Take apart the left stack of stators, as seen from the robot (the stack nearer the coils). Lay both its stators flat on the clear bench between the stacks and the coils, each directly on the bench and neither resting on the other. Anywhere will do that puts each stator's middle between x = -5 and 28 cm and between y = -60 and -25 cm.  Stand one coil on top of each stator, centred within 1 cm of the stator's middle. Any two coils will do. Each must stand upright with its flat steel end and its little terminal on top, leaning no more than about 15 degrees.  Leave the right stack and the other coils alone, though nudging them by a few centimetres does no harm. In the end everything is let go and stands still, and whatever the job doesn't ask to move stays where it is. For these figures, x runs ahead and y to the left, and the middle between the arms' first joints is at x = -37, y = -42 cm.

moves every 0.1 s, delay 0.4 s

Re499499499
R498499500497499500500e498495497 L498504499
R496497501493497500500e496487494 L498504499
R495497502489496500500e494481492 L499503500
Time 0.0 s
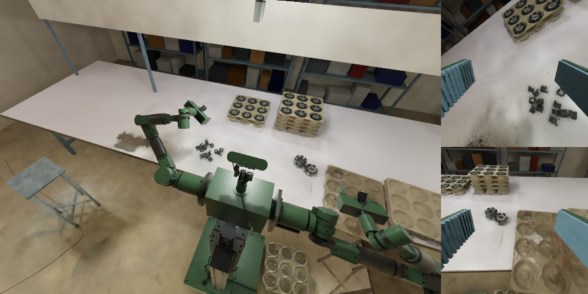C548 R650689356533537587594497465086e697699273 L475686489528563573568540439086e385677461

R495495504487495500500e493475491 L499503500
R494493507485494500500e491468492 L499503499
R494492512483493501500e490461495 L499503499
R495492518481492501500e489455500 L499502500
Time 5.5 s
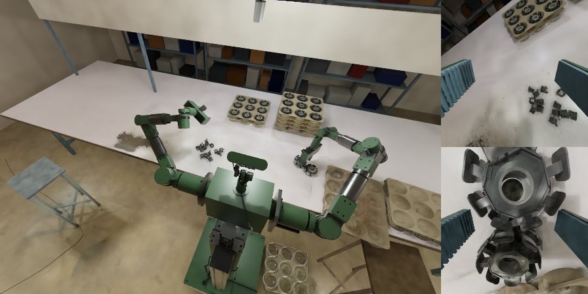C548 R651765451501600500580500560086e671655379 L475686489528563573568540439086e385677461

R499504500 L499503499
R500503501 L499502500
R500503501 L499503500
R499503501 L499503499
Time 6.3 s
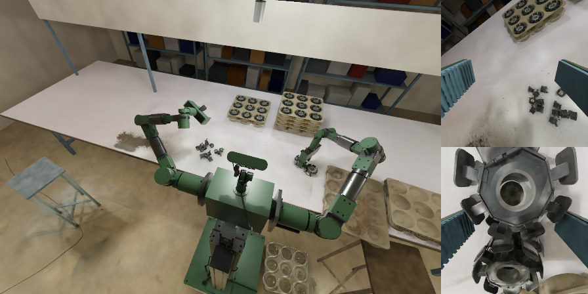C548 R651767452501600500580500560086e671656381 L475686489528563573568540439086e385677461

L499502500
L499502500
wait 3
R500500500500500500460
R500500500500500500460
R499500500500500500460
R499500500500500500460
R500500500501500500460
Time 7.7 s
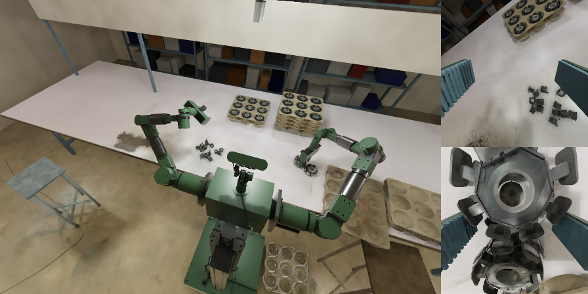C548 R651767452501600501580499560080e671656380 L475686489528563573568540439086e385677461

R500493500
hold
hold
hold
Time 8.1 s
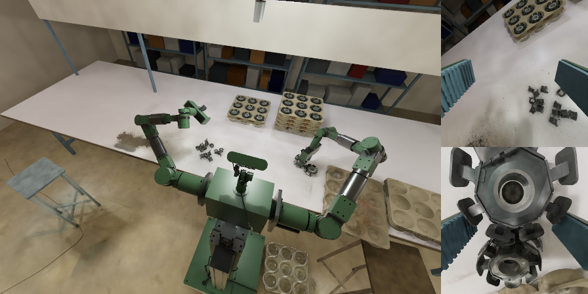C548 R651763451501600500580499560080e671655380 L475686489528563573568540439086e385677461

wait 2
R492500506e495502507
R470500520500500499490e480504522
R438500535500499497490e459508540
R405504542501499497490e439513552
R379509539e424519554
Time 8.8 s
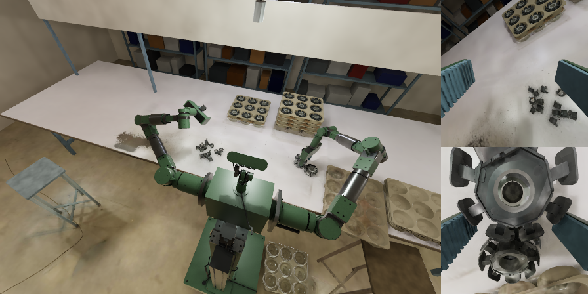C548 R651762452501600500581499559080e667655383 L475686489528563573568540439086e385677461

R363513527e416524550
R359515510499498501490e414528540
R370515496499498503490e421526528
R396513488499499503490e437522516
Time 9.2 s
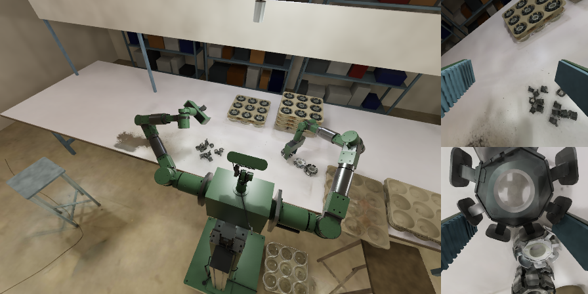C548 R615763469504600503581495558080e647659397 L475686489528563573568540439086e385677461

R436508488e460515508
R475503495e484506503
R496501500
hold
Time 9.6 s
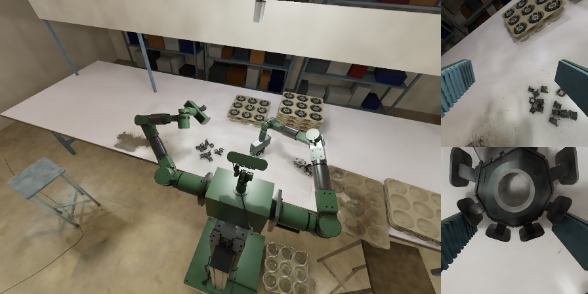C548 R561769469500600501581499559080e619668410 L476686489528563573568540439086e385677461

hold
hold
R500502500
R500503500
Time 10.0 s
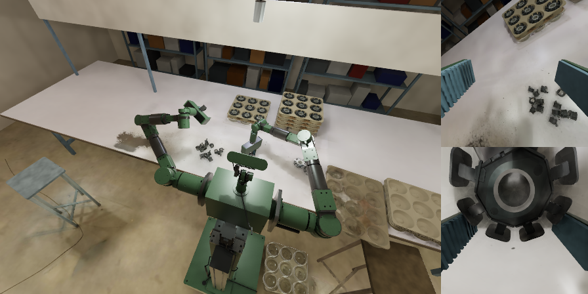C548 R555770467501600501580499559080e612671412 L476686489528563573568540439086e385677461

R500503500
R500503500
R500503500
R500503500e505509503
R500503500e505510503
R500504499
